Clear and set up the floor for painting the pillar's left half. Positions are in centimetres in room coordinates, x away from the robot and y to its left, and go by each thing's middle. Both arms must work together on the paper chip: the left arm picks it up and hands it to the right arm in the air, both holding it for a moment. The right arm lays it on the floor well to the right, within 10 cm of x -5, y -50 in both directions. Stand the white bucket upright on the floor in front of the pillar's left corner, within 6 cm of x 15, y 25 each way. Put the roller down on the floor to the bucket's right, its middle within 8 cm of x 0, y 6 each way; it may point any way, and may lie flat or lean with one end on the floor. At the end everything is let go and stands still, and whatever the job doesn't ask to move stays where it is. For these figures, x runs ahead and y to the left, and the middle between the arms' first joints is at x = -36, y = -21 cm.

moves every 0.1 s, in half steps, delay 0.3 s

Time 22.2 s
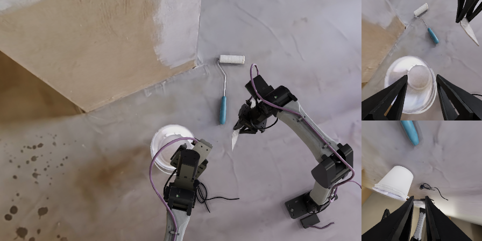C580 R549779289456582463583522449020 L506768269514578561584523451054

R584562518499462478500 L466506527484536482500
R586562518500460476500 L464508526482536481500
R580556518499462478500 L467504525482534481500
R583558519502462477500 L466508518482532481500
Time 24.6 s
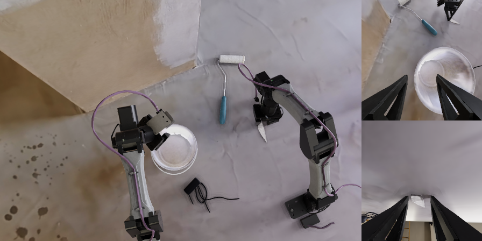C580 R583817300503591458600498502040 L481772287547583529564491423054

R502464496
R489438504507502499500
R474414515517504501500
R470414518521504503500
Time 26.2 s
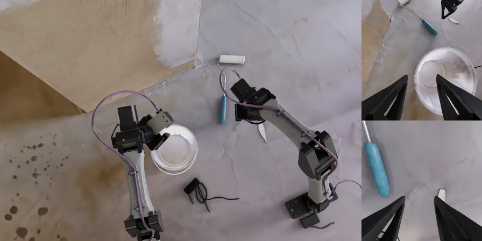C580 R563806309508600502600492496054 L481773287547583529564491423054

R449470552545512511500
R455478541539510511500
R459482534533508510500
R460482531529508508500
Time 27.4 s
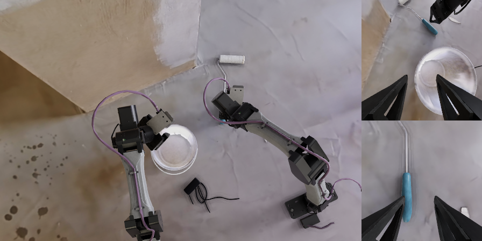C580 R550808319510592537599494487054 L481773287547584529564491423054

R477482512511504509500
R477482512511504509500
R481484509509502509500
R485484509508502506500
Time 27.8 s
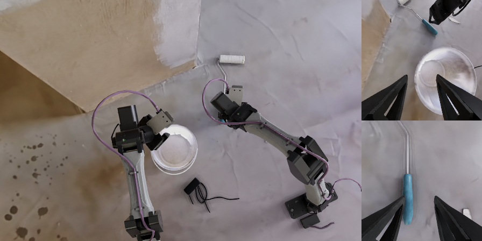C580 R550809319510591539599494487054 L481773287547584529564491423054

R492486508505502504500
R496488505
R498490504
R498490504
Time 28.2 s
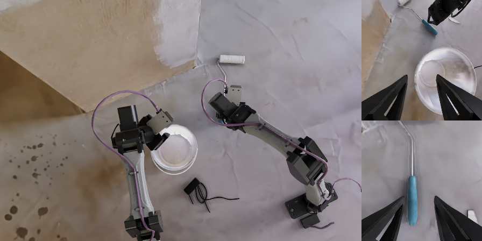C580 R547808320509590542599497485054 L481773287547584529564491423054

R498490504
R498490504
R499492502
R500494500
hold
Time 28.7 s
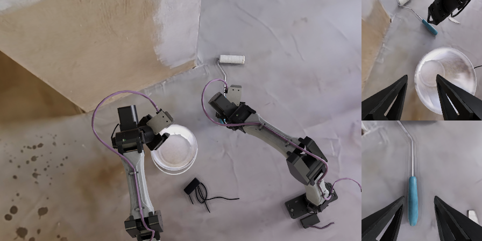C580 R547807321508590543599498485054 L481773287547584529564491423054

hold
hold
hold
hold
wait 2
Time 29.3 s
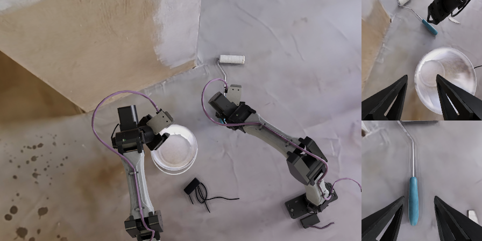C580 R547807321508590543599498485054 L481773287547584529564491423054

R486506502502498501500 L488508501
R472516505502496501500 L476516505
R473538512 L482534507
R479568517 L489554510
R493592516495496496500 L501570513
R502596516494498493500 L509566519
R501568512497496497500 L508546526508502501500
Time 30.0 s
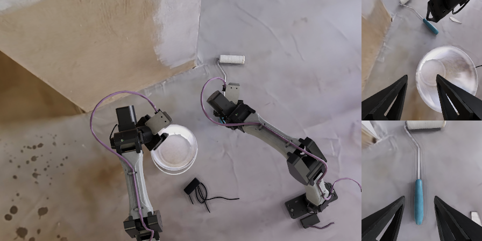C580 R544805323505589545599502485054 L479774287546584529564491424054

R502548510 L508534526511502500500
R504536506 L509518524511502500500
R506538501495498496500 L508510517508502501500
R508540497493498495500 L509498515506502501500
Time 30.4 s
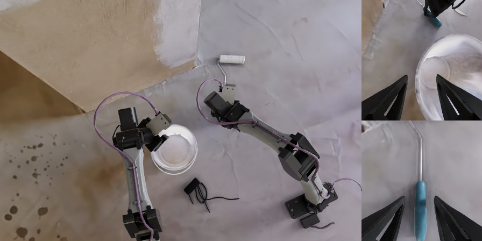C580 R543813324506589545599500486054 L479785286547584526564488424054

R509540495493498495500 L508496512
R508536497493498495460 L507498510504502500460
R506528496495500498460 L507498510504502500460
R502516495496500498463 L505498509504502500464
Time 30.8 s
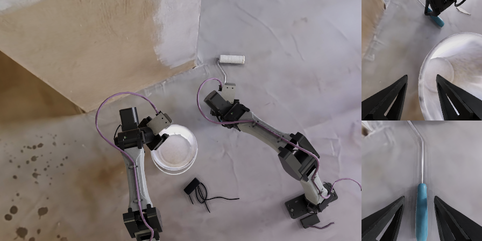C580 R542814325505589546599501487054 L479788288547584528564489424054

R501512494498500499477 L503498508503500499484
R502512495498500499477 L501498503501500498492
R501512494498500499477 L500498504501500498492
R502512495 L500498504501500498492
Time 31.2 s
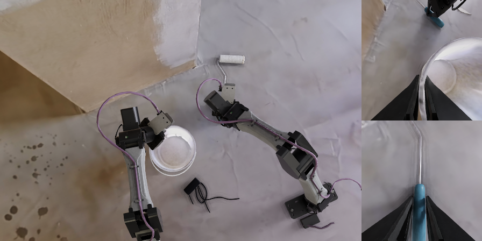C580 R543816325507589545599499487023 L480787288546584528564491423009

R504498486 L494484499
R505486478 L486468496
R510462463 L475444487
R516438448 L469428475
R520426445 L468442468494498493492
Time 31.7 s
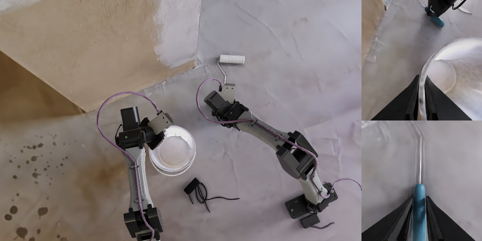C580 R543816325506589545599499487023 L480787289545584529563492423009

R513416451 L475464467491498491492
R505416465 L490486467487500490492
R501418478507502505490 L503486473489500491492
R499420487510502507490 L505488478491500490492
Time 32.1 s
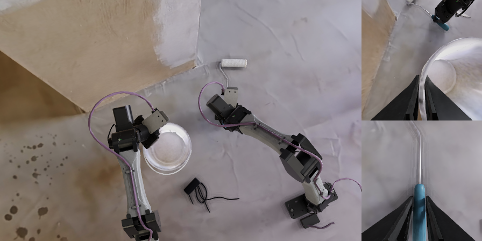C580 R546815319508590542599497488023 L475777289543584533564498423009

R496424494510504507490 L505492483493500490492
R495426496512504507490 L504492486493500490492
R493426497512502507490 L504492486493500490492
R491420496514502508490 L503492488495500491492
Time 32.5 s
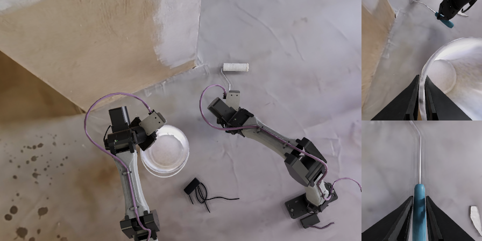C580 R548811315509592539599495488023 L473775287543584531563496423009

R492418494514502508490 L504496486493498490492
R493424497515502506490 L504498486493498490492
R494432499513502506490 L505498489493498490492
R497440503513504506490 L506498492495498491492
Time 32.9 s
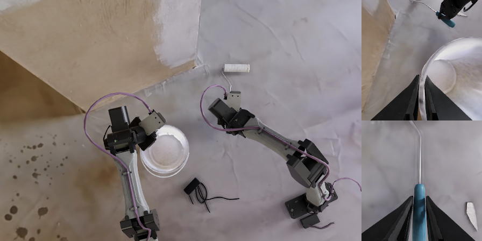C580 R548809313509592538599495488023 L473774287543585531563496422009

R496440505513504506490 L506496496499500493492
R493440506515504506490 L507496499501500494492
R493440506515502506490 L506496501
R494444508515502506490 L504498500
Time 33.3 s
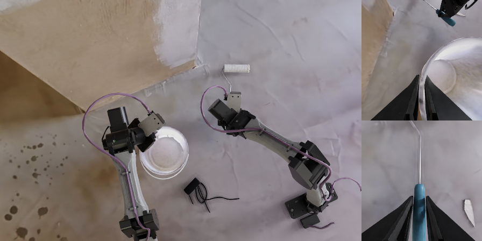C580 R548808312509592538599495489023 L473775286545585529563493423009

R498456510512502503490
R502478510508502501490
R502498505
R500504504
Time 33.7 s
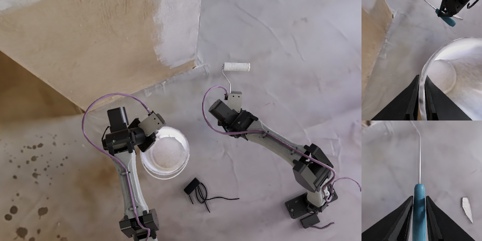C580 R547802312506591541599499488023 L474774286547583529563492423009

R499504502
R499504502
R499504502
R499504502 L500496500
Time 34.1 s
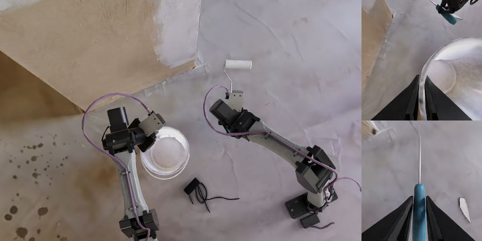C580 R547800313507590544599499487023 L474774286547583529563491423009

R499504502 L500496500
L500496500
R500504500 L500494500
R500504500 L500494500
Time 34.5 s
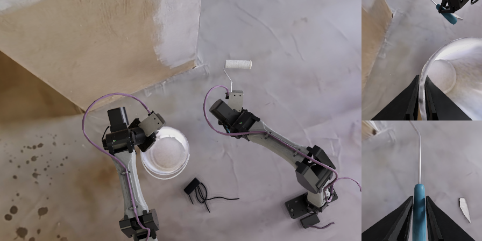C580 R547800313507590544599499487023 L474775286547583529563491423009

R501504498 L500494500
R501504498 L500494500
R501504498 L485494495500494500492
R501504498 L471494492500488500492
R490504487498496499490 L442494483502478501492
R481502478498492499490 L420486478504470502492
R478502475498492499490 L427476483507474503492
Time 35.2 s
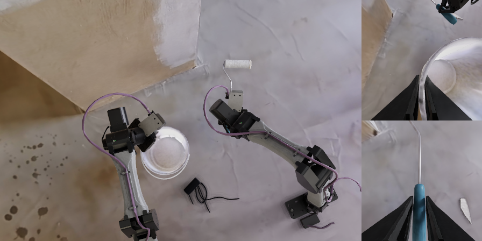C580 R547800313506590544599499487023 L473775285547584529564490424009

R464502458498486499490 L424472488508472506492
R454502445498480499490 L424478488508470506492
R449500438498478499490 L420486484505468504492
R442496433500474500490 L415488480502468505492
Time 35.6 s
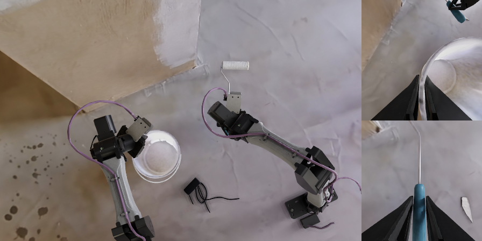C580 R545800311505590544599499490023 L463776281544584533574488434009

R438492433501474503490 L410488482504466506492
R439492431501472503490 L410486482505466509492
R453490448501478503490 L434486486505474509492
R452488450499478502490 L433484488502474510492
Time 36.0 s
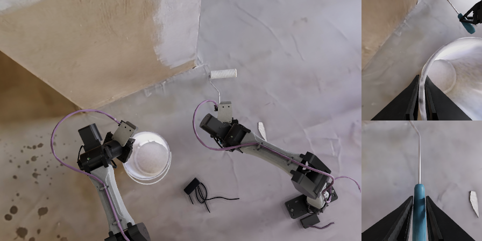C580 R537801301501590544600498501023 L452775277539583540583487446009

R449488447499478502490 L427486487502474510492
R440488438499474502490 L418488483502470510492
R445488447499478502490 L427490483502474510492
R441490445499476502490 L422488483501472512492
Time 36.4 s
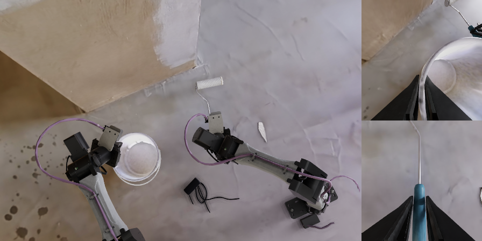C580 R529801292496590544599498512023 L443775274533583545590487459009

R442496444497476501490 L422486483501472512492
R437502435496472498490 L416484482501468512492
R448506444496476498490 L428484485503474512492
R445506441496476498490 L421484485503472512492
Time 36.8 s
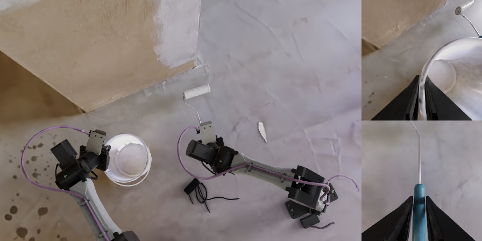C580 R521799284490589544597499524023 L433775271527583548595486471009

R443504440496476498490 L419484486503470512492
R433504433496472498490 L411484483501468512492
R444504443496476498490 L422484488501474512492
R447504437495476498490 L418484488502472514492
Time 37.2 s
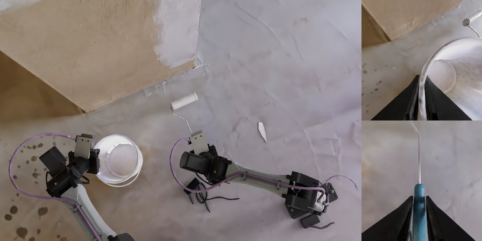C580 R514799275485589543594499534023 L424775268520584551598486485009

R447506437495474496490 L412484492502470514492
R437506430495472496490 L402490489501468512492
R449506438495476498490 L413490494502472514492
R450508434495474498490 L407500492501472512492
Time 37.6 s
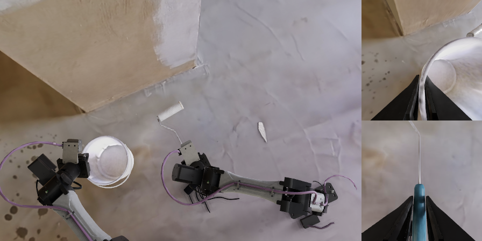C580 R505799266480589542590499545023 L415774264513584553599486498009

R450508434495474496490 L409512488496470509492
R439508429497472497490 L400512489497466507492
R449508438496476498490 L412512492498472510492
R451508432495474496490 L411512489498472510492
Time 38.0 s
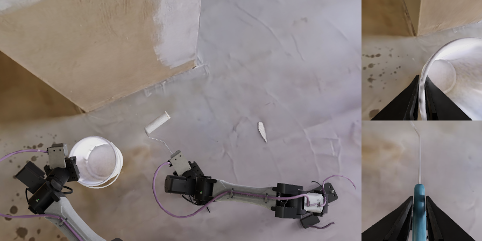C580 R498799257476589539584499554023 L405771262504583555599487511009

R451508432495472496490 L411512489498470510492
R438508427495470496490 L401512491498468510492
R455510439495474496490 L416512493497474512492
R457528439493476495490 L423528501497478512492
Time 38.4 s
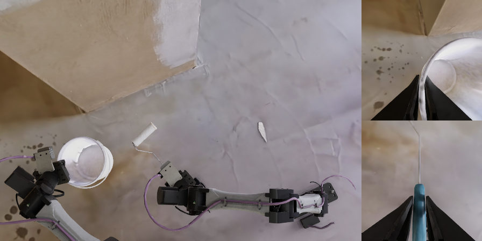C580 R489799249472589537577499563023 L396772259498584554596487525009

R459546445494476493490 L433544508497482512492
R460546456496480494490 L443544516498486510492
R470562469496484494490 L447544520501490513492
R482570481495488496490 L453540518502492516492
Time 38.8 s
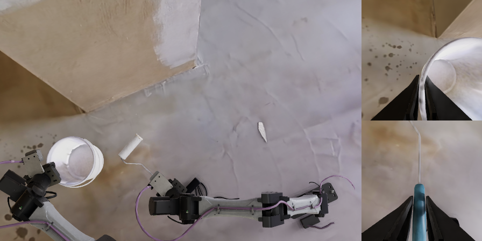C580 R481800240467589533570499571023 L388773258492584553593487536009

R485564489495492498490 L458532516503494519492
R484562493495494502490 L461534513502496516492
R486558492495494502490 L465526511502496516492
R489556491496494500490 L464520512503496519492
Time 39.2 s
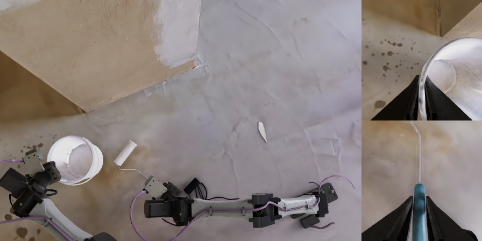C580 R478808237468589532566497575023 L386780259492585552591485539009

R489542491495494502490 L464516512502496516492
R489530491495496502490 L467506510502496516492
R491522491495496502490 L467496511503496517492
R491516490496496500490 L467496511503496517492
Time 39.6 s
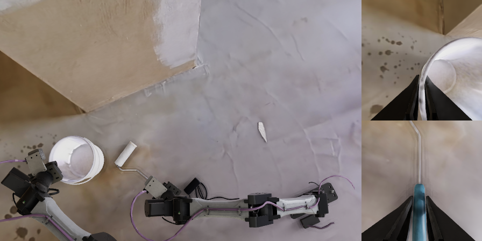C580 R477815237468589531565497576023 L385786259492586551591485539009

R493516490496496500532 L469496510502496516540
R493516490496496500532 L470498509502498516540
R494516493496496500526 L473500508500498515538
R501518494495496496500 L479504502497500512511
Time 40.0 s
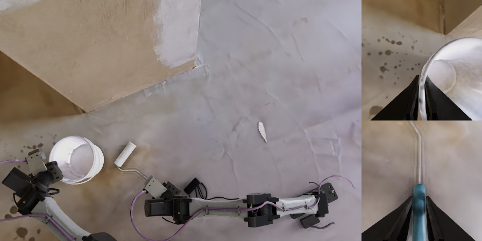C580 R476816237467589531565497576025 L385786259491585552591486539014

R505518493496496494500 L486508496494500508505
R507514494496498494500 L491510491493500506500
R506504496 L494510493494500504500
R505498498 L498510495
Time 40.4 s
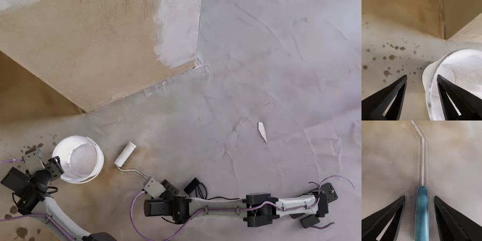C580 R475817237465589530564499577053 L382785261487583555591488540057

R508478497 L502492490
R513460495 L505474483
R523422488 L511442470
R527386484 L515414456
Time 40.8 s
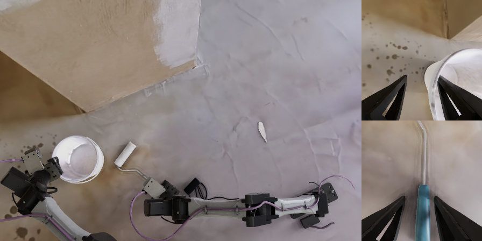C580 R475818236467590528564499577053 L381785261484583553591491541057

R537356475501502507500 L520396439
R544336465500502509500 L530390428
R539366471500502509500 L533422440
R532412481502502505500 L531456459499502493500
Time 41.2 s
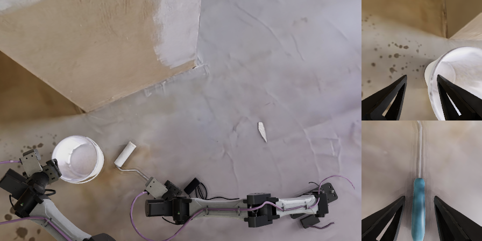C580 R479814235471591528563496577053 L381779258484584552591492540057

R528458495 L530490476498504490500
R529478500503506497500 L530510482497504488500
R524470500503506499500 L525506483499502488500
R519460497503506503500 L523500482500502491500
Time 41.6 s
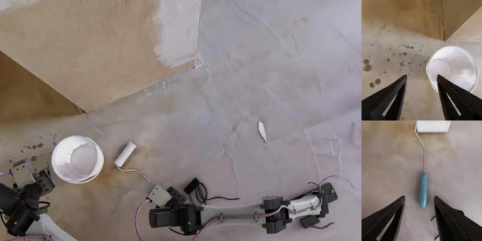C580 R482796230466590527562500578053 L382765250480583553591496542057

R514458498502504505500 L520494485501502492500
R510456498503504508500 L519494487501502492500
R509458500503504508500 L517498490501502492500
R506458501503504508500 L517500492501502492500
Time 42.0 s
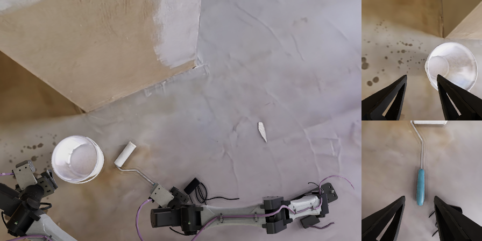C580 R485797230469591527563498578053 L384766249482584551591495541057

R506460501503504508500 L517498492501502492500
R504460500503504508500 L517498492501502492500
R504462500503504508500 L514498493502502495500
R502474501502502505500 L511498496
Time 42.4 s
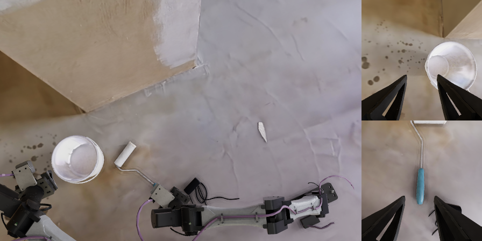C580 R485797230470591527563498578053 L384765248482584551591494541057

R501492503 L507500499
R501508503
R501512503
R501512503
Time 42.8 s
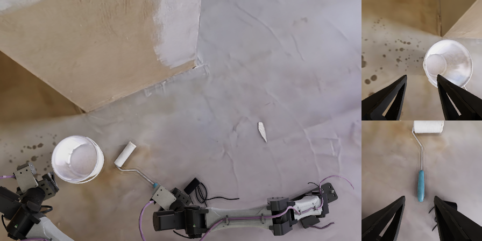C580 R485790230466590528564500577053 L386765247485584552591492540057

R501510503
R499510502
R500510500
R499508502
R499508502
R500508500
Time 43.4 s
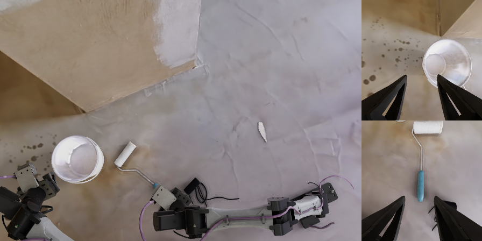C580 R486790230466590529564500577053 L386765247485584552591491540057

R500508500
R500508500
R500508500
R500508500
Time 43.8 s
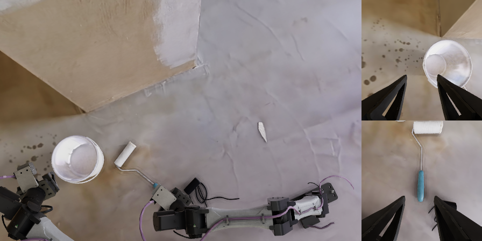C580 R486790230466590529564500577053 L386765247485584553591491540057

R500506500
R500504500
hold
hold
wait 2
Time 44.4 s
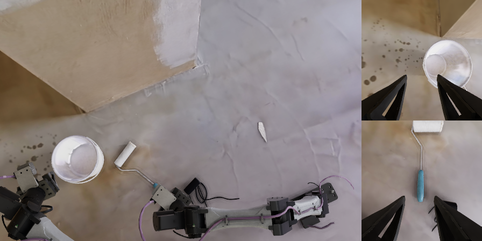C580 R486791230467590529564499577053 L386765247485584553591491540057

hold
hold
hold
hold
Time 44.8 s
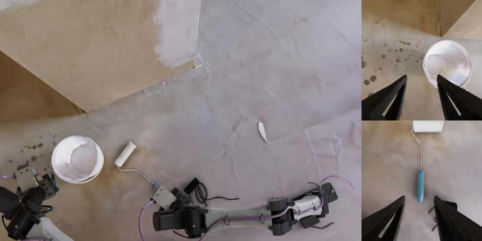C580 R486791230467590529564499577053 L386765247485584553591491540057

done
